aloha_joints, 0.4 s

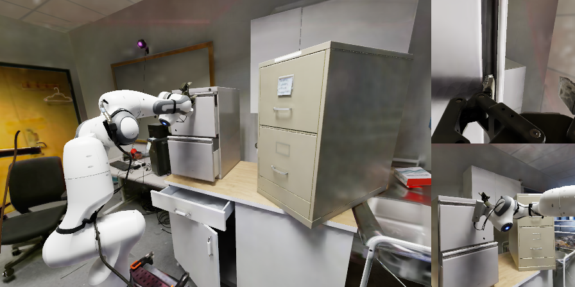R joints 58 12 -45 -80 -158 148 -107, 759 221 673, 84 9 53, -53 -5 85, 81. Camera -168 -551 588, 81 54 -24, 54 -84 -5
[1.009, 0.207, -0.788, -1.399, -2.762, 2.591, -1.866, 1.00]

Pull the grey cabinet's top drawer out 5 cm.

[1.022, 0.191, -0.787, -1.455, -2.787, 2.548, -1.848, 1.00]
